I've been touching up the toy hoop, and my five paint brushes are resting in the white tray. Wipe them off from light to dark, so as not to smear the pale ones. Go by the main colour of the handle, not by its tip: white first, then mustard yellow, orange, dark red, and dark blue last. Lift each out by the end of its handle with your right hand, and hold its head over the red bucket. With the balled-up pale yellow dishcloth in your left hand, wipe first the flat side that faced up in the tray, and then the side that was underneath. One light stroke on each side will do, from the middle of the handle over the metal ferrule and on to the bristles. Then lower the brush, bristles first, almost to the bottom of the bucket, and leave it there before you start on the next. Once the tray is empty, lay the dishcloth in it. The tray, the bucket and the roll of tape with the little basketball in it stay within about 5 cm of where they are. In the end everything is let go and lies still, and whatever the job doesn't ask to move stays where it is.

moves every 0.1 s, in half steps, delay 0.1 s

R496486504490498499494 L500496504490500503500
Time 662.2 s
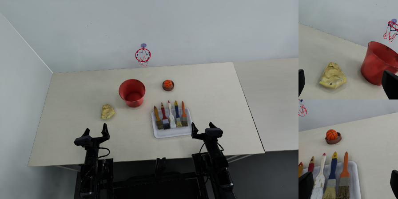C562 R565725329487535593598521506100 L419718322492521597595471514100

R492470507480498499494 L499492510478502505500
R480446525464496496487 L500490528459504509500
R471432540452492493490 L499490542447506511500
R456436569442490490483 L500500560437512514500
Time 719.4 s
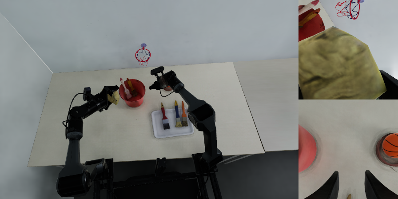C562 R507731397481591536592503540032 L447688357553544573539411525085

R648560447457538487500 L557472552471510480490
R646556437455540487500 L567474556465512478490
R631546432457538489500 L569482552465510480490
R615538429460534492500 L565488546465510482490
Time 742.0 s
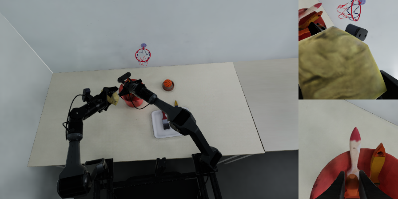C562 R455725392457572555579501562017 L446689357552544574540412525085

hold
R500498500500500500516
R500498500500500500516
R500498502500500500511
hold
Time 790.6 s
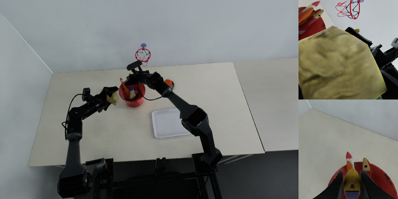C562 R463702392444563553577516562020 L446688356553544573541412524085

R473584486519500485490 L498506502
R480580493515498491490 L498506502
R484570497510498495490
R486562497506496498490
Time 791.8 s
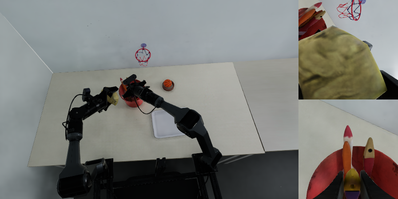C562 R460722389451563561579501562020 L446689356552544573540412525085

R498504498
hold
hold
hold
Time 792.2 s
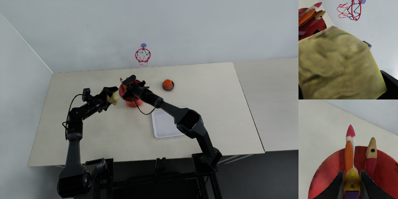C562 R459722389451563560578501563020 L446689356552544573540412525085

hold
R500500500500500500516
R500500500500500500516
R500500500500500500510
hold
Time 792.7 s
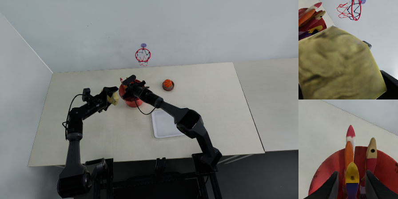C562 R459722389451563561578501563034 L446689356552544573540412525085

hold
hold
R509486491
R515470481
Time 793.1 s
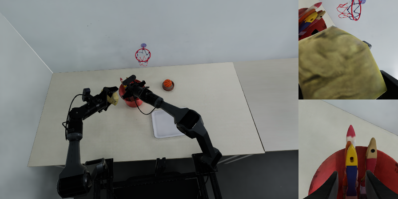C562 R459722389451563560578501563034 L446689356552544573540412525085

R530442466
R541416456
R570406464500506502500 L516506501498508504490
R594408478498512500500 L530514504495516510490
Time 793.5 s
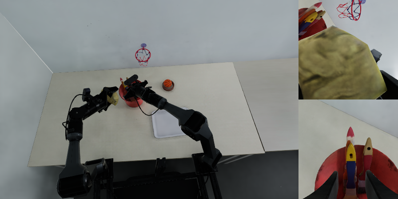C562 R464714384451562561578500563034 L446689356552544573540412525085

R620434506498520500500 L554528505491530519490
R642458535496528498500 L568536506490540527490
R655478550496532498500 L582544503488550533490
R659486548496532498500 L588550498488554537490
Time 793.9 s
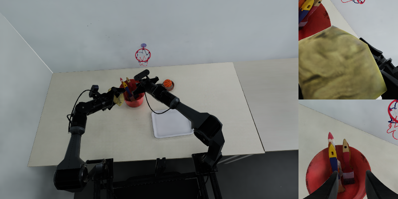C562 R481702385456561566584501554034 L455694358558553561554418520085

R660488540496532498500 L591556492490556539490
R658486532496532498500 L591560488491554542490
R659486522496534500500 L589564486495554542490
R661488514496534500500 L587564485497554542490
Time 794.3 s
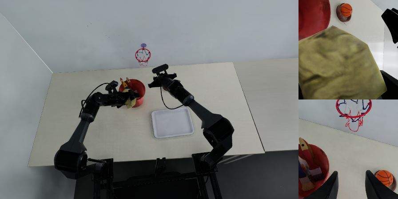C562 R507700393470563572592501538034 L471703357561570538574433503085

R664492502496536500500 L585566485499554542490
R663494494498536500500 L585568485501554542490
R661498484496536500500 L583570485503554542490
R662496478498536500500 L581572485505554542490
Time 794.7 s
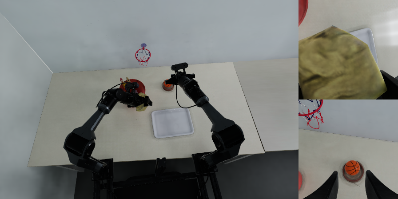C562 R533699394484563576598501520034 L486715355552583519585452478085

R658498468498536500500 L579574485507554543490
R655500460498536500500 L579574483509554543490
R637502454498534500500 L577576481513554543490
R619502453498530500500 L578578477515554541490
